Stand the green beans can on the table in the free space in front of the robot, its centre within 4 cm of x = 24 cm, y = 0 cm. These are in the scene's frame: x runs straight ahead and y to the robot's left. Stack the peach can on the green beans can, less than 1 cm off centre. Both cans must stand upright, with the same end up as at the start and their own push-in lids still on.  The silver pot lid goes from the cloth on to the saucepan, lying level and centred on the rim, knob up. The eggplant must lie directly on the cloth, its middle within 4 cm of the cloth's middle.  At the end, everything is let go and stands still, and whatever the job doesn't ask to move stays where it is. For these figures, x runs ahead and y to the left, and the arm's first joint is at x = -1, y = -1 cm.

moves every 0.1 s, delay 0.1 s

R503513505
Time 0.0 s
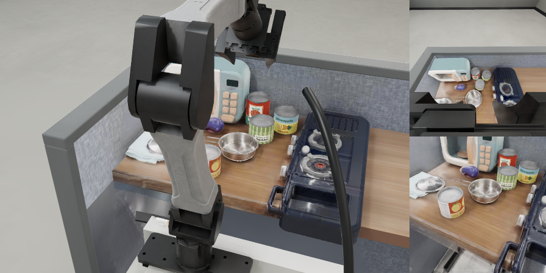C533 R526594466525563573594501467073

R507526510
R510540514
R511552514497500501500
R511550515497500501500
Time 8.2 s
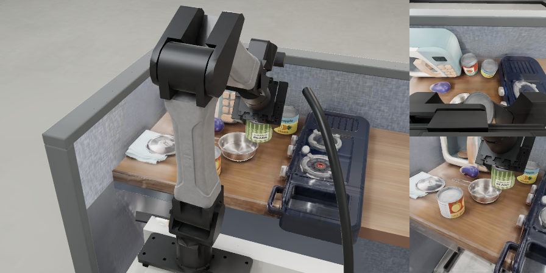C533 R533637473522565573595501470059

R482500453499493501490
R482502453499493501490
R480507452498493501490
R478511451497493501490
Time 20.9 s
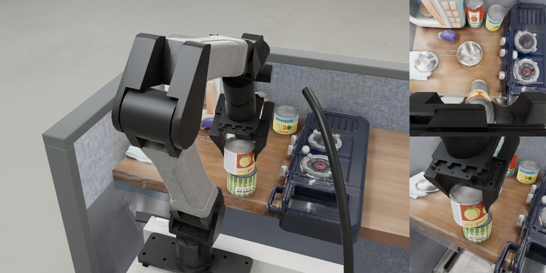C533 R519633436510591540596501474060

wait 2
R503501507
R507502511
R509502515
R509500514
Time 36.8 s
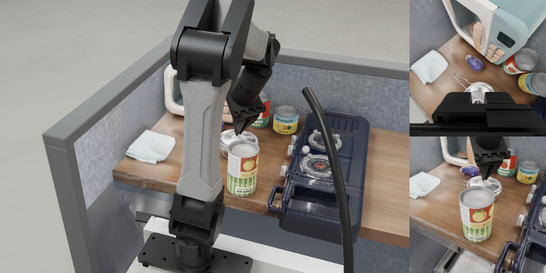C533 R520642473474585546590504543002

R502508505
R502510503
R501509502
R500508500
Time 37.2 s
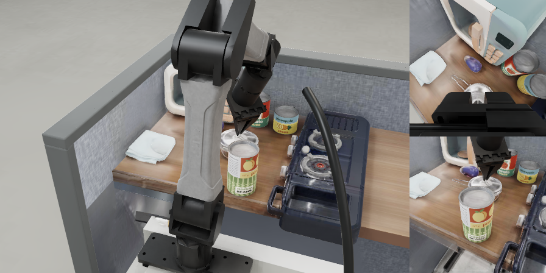C533 R521642474474584547590503543002

R500508499
R499507498
R499507498
R499506498
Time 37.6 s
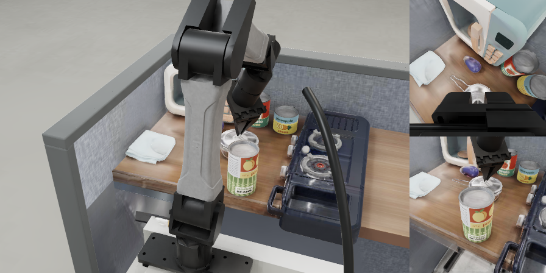C533 R521643474475584548590503543002

R500503500
hold
hold
hold
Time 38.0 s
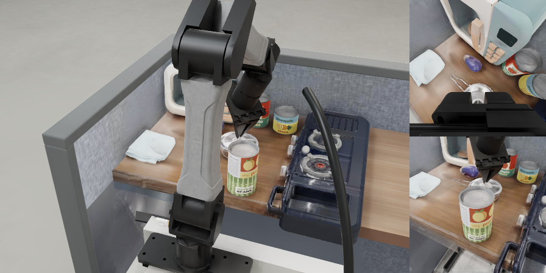C533 R521644474475584548590503543002

hold
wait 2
R500500499499500500514
R500500499499500500514
R500500499499500500513
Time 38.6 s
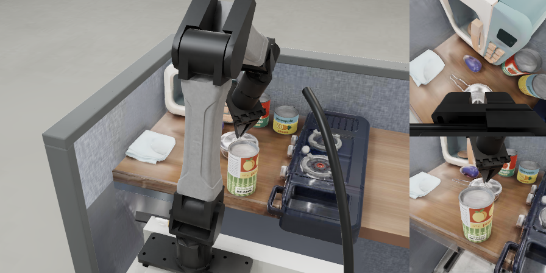C533 R521644474475584548590502543011

hold
hold
hold
hold
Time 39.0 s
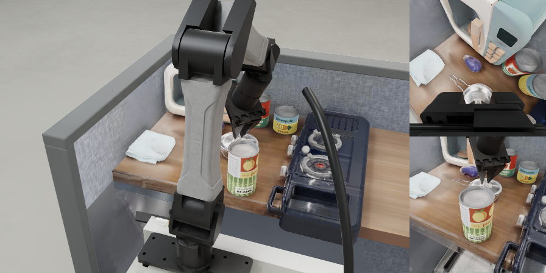C533 R521645474475584548590503543016

hold
R500492500
R500484500
R497477507504493499500
R495473514508487498500
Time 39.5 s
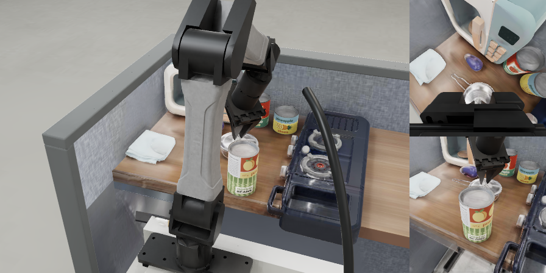C533 R521644473474585546590504543016

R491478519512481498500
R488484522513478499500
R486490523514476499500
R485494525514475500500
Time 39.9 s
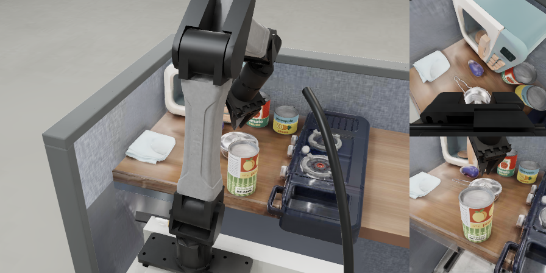C533 R520639477468581549583499556016

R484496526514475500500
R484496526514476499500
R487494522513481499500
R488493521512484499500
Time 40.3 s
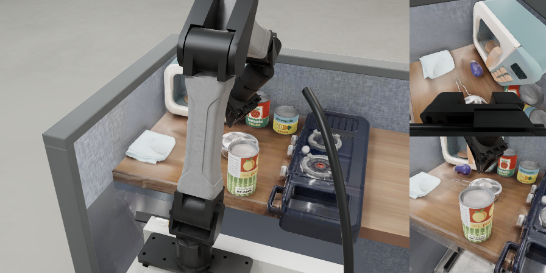C533 R517641482457577548569494572016

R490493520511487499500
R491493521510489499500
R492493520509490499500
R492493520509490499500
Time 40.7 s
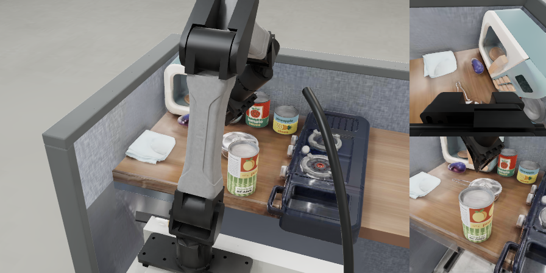C533 R514641485452574547561490579016

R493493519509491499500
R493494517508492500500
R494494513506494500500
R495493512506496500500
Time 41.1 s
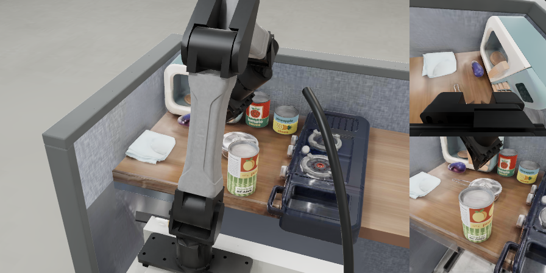C533 R513641488449572546555487582016

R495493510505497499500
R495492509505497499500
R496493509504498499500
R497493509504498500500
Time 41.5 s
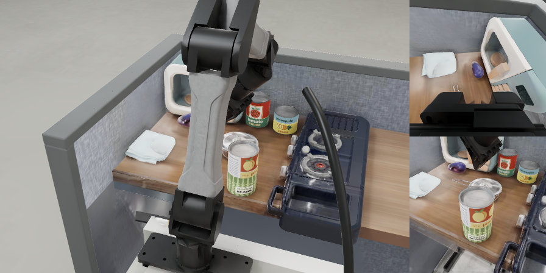C533 R513641488448572546554486583016

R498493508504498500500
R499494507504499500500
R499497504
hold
